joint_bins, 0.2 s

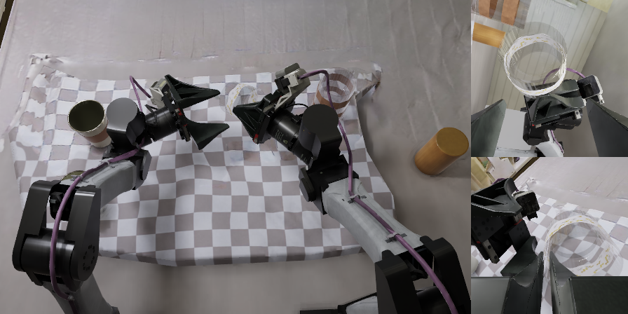R joints 17 87 48 35 -26 21, 410 -38 171, 73 68 -6, 61 -69 -39, 6. L joints -11 112 58 55 54 -112, 418 7 159, 42 -91 1, 34 16 93, 87. Camera 7 -23 855, 40 0 -92, -5 -100 -2

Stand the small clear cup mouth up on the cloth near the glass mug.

126 124 137 98 132 124 0 128 128 128 128 128 128 255
